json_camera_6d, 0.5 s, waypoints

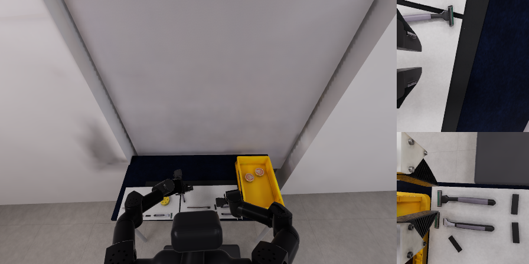R 290 577 1298, 25 65 72, -6 -73 68, 49. L -67 445 1378, 27 35 90, 93 -32 -16, 24. Camera 1398, -4 -69 -73
{"right": {"position": [0.290, 0.577, 1.298], "rotation": [-0.966, 0.216, 0.140, -0.064, -0.728, 0.683], "gripper": 0.049}, "left": {"position": [-0.067, 0.445, 1.378], "rotation": [-0.233, -0.881, 0.412, 0.933, -0.322, -0.161], "gripper": 0.024}}

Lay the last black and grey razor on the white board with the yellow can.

{"right": {"position": [0.290, 0.577, 1.298], "rotation": [-0.966, 0.217, 0.141, -0.064, -0.728, 0.682], "gripper": 0.049}, "left": {"position": [-0.112, 0.507, 1.367], "rotation": [-0.304, -0.816, 0.491, 0.952, -0.270, 0.141], "gripper": 0.025}}
